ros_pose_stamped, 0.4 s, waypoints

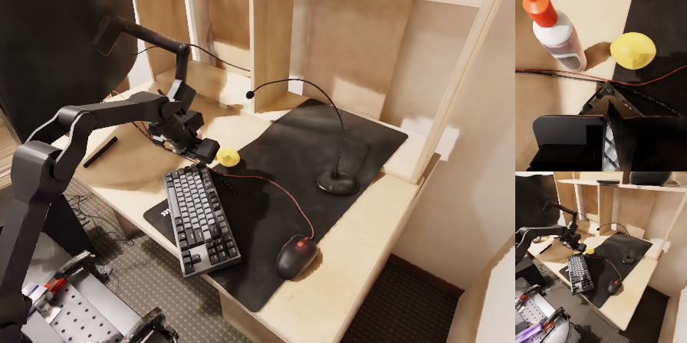R 563 96 78, 46 6 -89, 13 -99 0, 0. Camera 87 -459 638, 61 44 -66, 58 -82 0
pose: {position: {x: 0.5634, y: 0.0961, z: 0.0783}, orientation: {x: -0.969, y: -0.064, z: -0.238, w: 0.013}}
gripper: {position: 0.0000}

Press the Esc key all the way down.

pose: {position: {x: 0.5758, y: 0.0997, z: 0.0498}, orientation: {x: -0.968, y: -0.060, z: -0.242, w: 0.013}}
